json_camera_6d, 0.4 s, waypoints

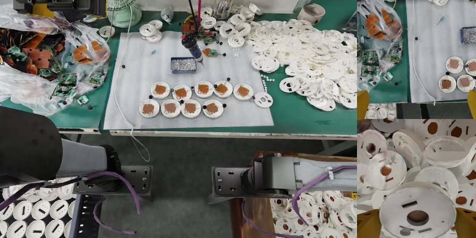R 618 303 635, -1 45 89, 17 88 -45, 64. L -212 -218 385, 3 -3 100, 100 3 -3, 93. Camera 768, 0 -45 -89
{"right": {"position": [0.618, 0.303, 0.635], "rotation": [0.986, -0.143, 0.089, 0.168, 0.879, -0.446], "gripper": 0.064}, "left": {"position": [-0.212, -0.218, 0.385], "rotation": [0.033, -0.999, -0.031, 0.999, 0.034, -0.029], "gripper": 0.093}}

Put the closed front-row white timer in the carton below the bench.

{"right": {"position": [0.619, 0.320, 0.667], "rotation": [0.987, -0.139, 0.085, 0.163, 0.884, -0.439], "gripper": 0.051}, "left": {"position": [-0.212, -0.218, 0.385], "rotation": [0.033, -0.999, -0.031, 0.999, 0.034, -0.029], "gripper": 0.093}}
